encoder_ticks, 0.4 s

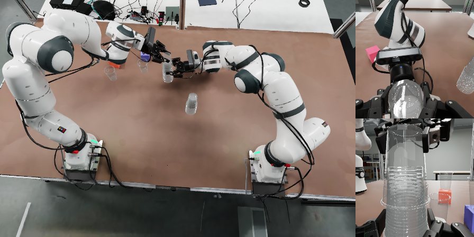R joints 37 59 -4 -84 111 101 -145, 504 91 111, -19 98 0, 98 19 0, 66. L joints -25 18 -5 -118 -83 133 125, 506 75 217, -2 -85 -53, -100 2 0, 54. Camera -266 -20 1124, 39 1 -92, 7 -100 1
2464,2719,1998,1091,3315,3199,400,66,1762,2253,1987,702,1106,3559,3470,54

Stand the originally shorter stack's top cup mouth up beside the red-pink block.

2464,2720,1998,1091,3315,3199,400,66,1764,2198,1987,657,1104,3557,3469,53
